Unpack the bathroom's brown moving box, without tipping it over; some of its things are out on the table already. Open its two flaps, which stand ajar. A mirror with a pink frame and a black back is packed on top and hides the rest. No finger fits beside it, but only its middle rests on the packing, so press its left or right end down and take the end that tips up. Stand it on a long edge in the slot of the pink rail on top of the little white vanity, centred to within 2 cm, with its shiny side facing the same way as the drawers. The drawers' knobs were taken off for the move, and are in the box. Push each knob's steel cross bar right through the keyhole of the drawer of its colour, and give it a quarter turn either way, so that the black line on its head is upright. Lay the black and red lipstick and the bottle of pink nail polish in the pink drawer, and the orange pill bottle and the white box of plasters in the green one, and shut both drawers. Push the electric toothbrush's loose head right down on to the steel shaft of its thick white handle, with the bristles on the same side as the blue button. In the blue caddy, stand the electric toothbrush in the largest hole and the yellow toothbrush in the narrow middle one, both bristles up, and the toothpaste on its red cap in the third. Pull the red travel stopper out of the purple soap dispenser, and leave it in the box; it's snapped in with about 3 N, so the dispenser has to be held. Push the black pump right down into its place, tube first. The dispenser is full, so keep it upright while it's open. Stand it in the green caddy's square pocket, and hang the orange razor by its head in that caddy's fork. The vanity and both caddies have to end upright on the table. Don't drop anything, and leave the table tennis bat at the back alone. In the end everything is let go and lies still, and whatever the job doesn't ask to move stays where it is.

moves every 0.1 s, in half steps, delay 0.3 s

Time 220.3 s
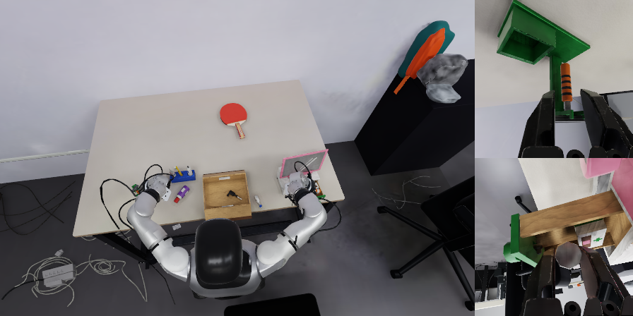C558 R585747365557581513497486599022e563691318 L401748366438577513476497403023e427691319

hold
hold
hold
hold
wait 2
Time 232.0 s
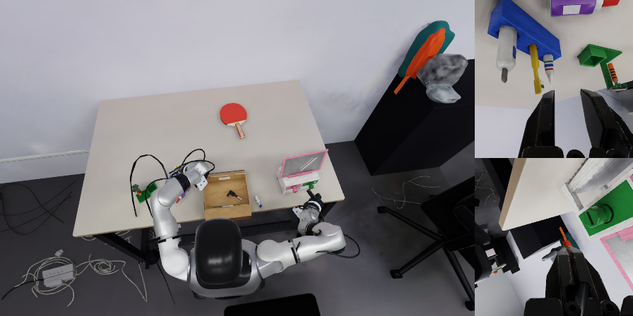C558 R587744361546549574439457566000e572690300 L444732377443579523450489414023e448682328

L549486506499508496500
L557490506499510494500
L576484507499514494500
L553484507499508496500
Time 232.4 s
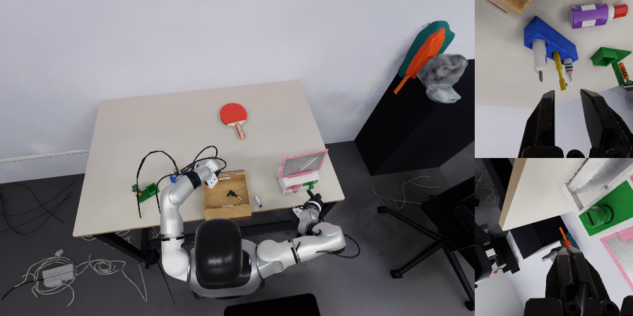C558 R587744361546550574439457567000e572690300 L455729378446580526444489418023e455681329

L554488503500510494500
L564492500500512492500
L580496498499516490500
L554494501500510494500e537494492
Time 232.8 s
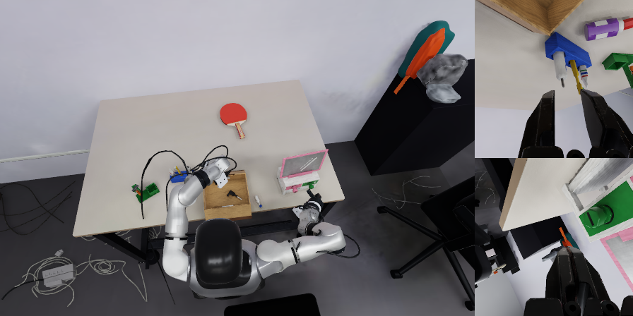C558 R587744361545550574439457567000e572690300 L467728379450582529437489423023e463681330

L553498497500510492500e533492492
L560506493499514490500
L574512489501516487500
L552504495501512489500
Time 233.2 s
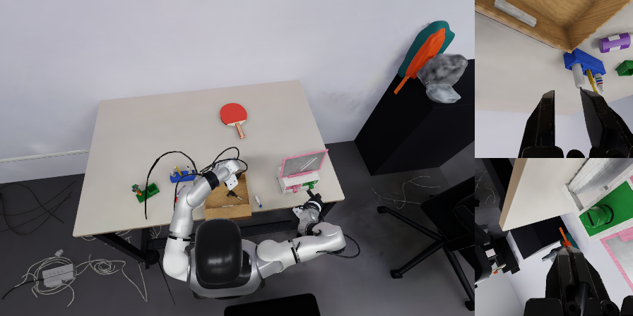C558 R587744361545550574439457566000e572690300 L480728378456584532430491429023e469682329

L551508491503510489500
L557516487503512487500
L571524478502516485500
L550516485501512489500
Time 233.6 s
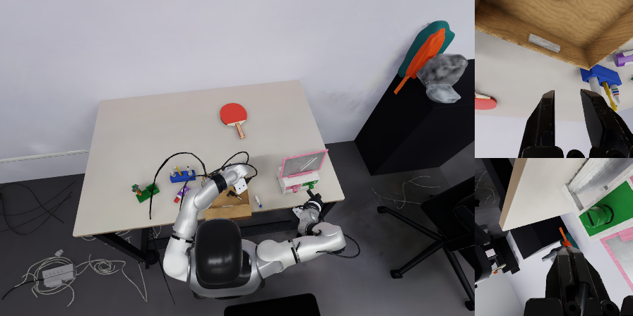C558 R587744361545550574439457566000e572690300 L489731376464587535424494436023e473683328

L547520482501512487500
L554528478500514485500
L564538469500516484500
L544528478501510487500
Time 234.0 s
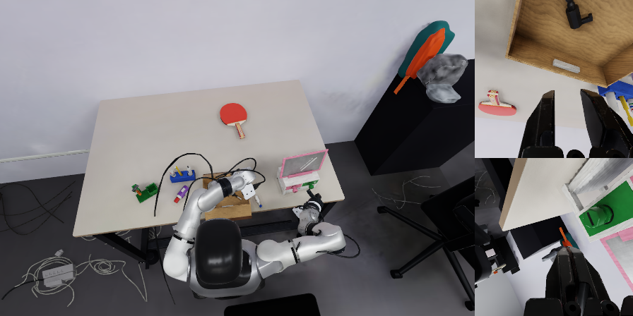C558 R587744361545550574439457566000e572690300 L500734373473589538418500443023e477684327

L539532475501510487500
L546540470500512485500
L551546464500514484500
L539532474498510486500
